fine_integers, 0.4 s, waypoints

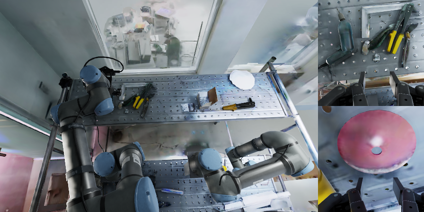R -145 -639 27, -45 21 -87, -43 -90 0, 49. L 366 241 750, 28 -3 -96, -9 -100 0, 42. Camera -117 -4 1531, 46 -2 -89, -4 -100 0
-14461,-63851,2671,-28598,6521,7588,4942,36623,24072,74995,30934,-1399,4407,4184

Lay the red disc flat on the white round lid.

-14709,-63392,2390,-28559,6463,7615,4989,36629,24070,75004,30936,-1399,4429,4185
